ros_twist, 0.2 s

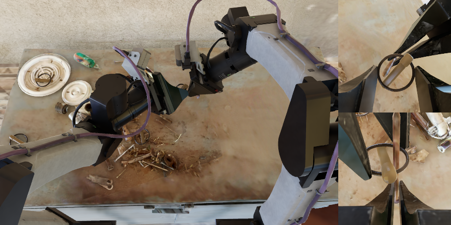R 347 -71 115, -8 75 -65, 99 10 0, 5. L 333 -30 144, 66 -73 -17, -54 -62 57, 48. Camera 6 -6 692, 44 -1 -90, -1 -100 0

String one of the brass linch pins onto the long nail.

right_twist: {linear: {x: 0.000, y: 0.000, z: 0.000}, angular: {x: 0.00, y: 0.00, z: 0.00}}
right_gripper: {position: 0.000}
left_twist: {linear: {x: 0.000, y: -0.004, z: 0.003}, angular: {x: 0.00, y: 0.00, z: 0.00}}
left_gripper: {position: 0.035}
